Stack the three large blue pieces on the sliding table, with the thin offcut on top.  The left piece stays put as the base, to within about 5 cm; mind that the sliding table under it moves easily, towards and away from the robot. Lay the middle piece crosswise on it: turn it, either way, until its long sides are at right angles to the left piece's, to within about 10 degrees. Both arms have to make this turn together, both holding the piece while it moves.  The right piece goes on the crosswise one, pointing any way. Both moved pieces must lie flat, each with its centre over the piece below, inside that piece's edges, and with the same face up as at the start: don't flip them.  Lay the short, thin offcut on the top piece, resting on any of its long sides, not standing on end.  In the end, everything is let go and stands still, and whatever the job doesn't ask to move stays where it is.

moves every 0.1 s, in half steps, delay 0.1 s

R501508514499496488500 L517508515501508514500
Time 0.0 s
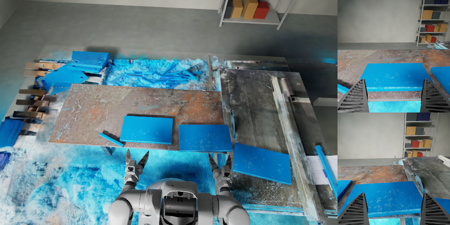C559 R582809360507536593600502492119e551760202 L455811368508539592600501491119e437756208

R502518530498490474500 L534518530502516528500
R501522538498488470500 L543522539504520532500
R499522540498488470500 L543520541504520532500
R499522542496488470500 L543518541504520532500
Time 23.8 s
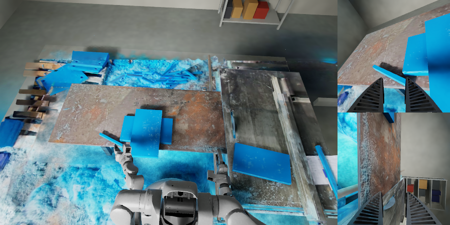C559 R591833372507531595502405531051e620763229 L413837388458557570589541519046e447799249

R568512471494520502500 L475498520505472484500
R568508473494520502500 L477498520505472486500
R566508473496520502500 L479498520505472486500
R568508473496520500500 L479498518507472485500
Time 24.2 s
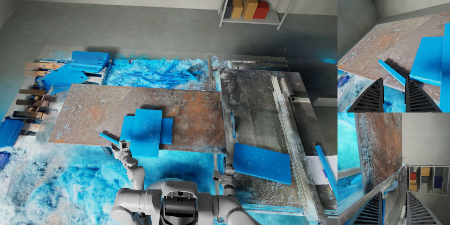C559 R605835367520534592508406533051e616762224 L408837391451560563587531538046e458803262

R570508475496522500500 L479498520507472487500
R571510477496522502500 L481500521507474487500
R571508479496522502500 L484498525507474487500
R571508479496522502500 L486498527509472487500e522500563
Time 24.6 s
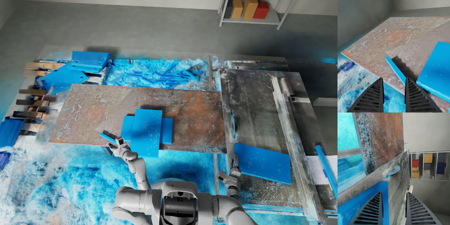C559 R620836363533536587513407534051e613763221 L402838394444562554580523556046e468804274

R571508481496524502500 L488500531509472487500e502502556
R571508485496524502500 L480502527507474489500
R572506491496526502500 L482510531509474489500
R572506493496526502500 L484516535509472489500
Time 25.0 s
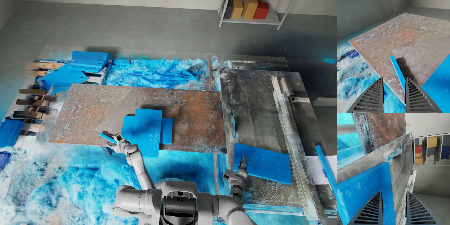C559 R635838359547540579520408534051e610766220 L399840399439565546568513572046e470804284

R542502499500516502500 L489508521506484494500
R536508499500514502500e479534510 L494508525508488495495
R542520495498518502500 L489518521508482493495e494498525
R542518497498518500500 L490518523506482494500
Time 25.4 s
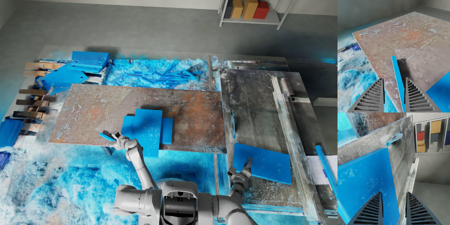C559 R642840359555541573525409533051e607772222 L397843402437566541560508579043e470804289

R524508502500510500500 L491506515504490498500
R518510503500508500500 L497506514504494498500
R518518499498510502500 L497510512504492496500
R518516499498510502500e477528510 L497510514504490496500
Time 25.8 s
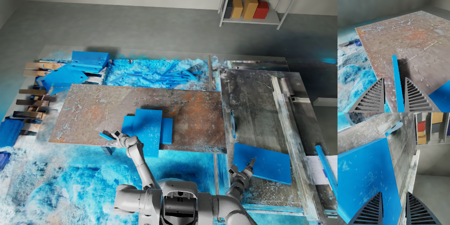C559 R648842359561542567528409531051e604777226 L396847405436567537554504584042e470803294

R514512499500508502500e474524506 L497506512504492498500
R510512497500506502500 L497504510504494498500
R508510501500504500500 L496504506504494498500
R508510499498504500500 L498504506
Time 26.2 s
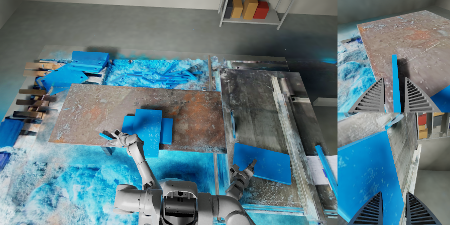C559 R651844358564542565530409530051e601781227 L395848407435568535550502587042e470803296

R508508499498504500500 L498506506502496500500
R508508499500504500500e474518502 L496506506502494498500
R506508500500504502500e470518500 L496502504e488502507
R502508500 L498498504e488502501
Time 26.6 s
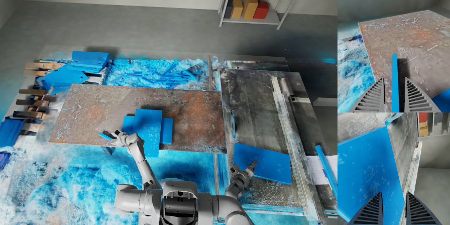C559 R652846358565543562532410530051e600783228 L395849408435568534547501588042e470803298

L496498502
hold
hold
hold
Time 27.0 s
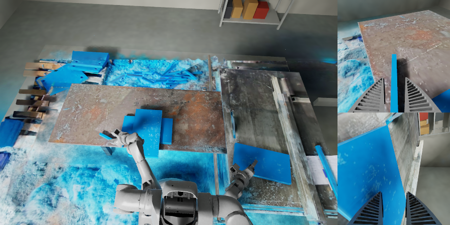C559 R653846358565544562532410529051e598784228 L395849408435568534547501588042e469803298

hold
hold
hold
R500512500
R498524500
